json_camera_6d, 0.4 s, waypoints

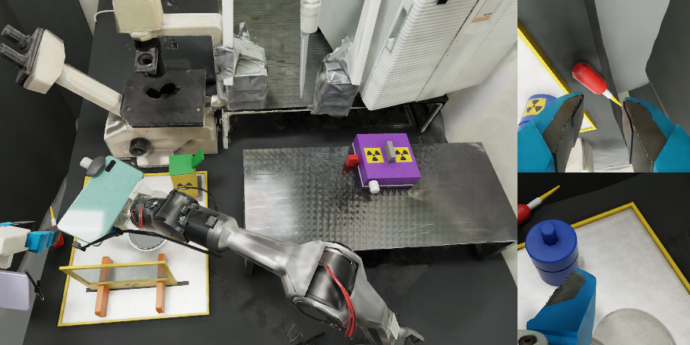R -345 101 808, -69 9 72, 42 -76 49, 53. L -495 132 817, -8 6 99, -98 -21 -7, 39. Camera 856, 6 -51 -86
{"right": {"position": [-0.345, 0.101, 0.808], "rotation": [-0.592, -0.641, -0.488, 0.421, -0.762, 0.491], "gripper": 0.053}, "left": {"position": [-0.495, 0.132, 0.817], "rotation": [-0.206, 0.976, -0.076, -0.975, -0.211, -0.068], "gripper": 0.039}}

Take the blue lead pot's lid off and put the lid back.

{"right": {"position": [-0.351, 0.081, 0.786], "rotation": [-0.551, -0.643, -0.532, 0.419, -0.764, 0.490], "gripper": 0.054}, "left": {"position": [-0.486, 0.143, 0.830], "rotation": [0.008, 0.996, 0.088, -0.997, 0.015, -0.076], "gripper": 0.040}}
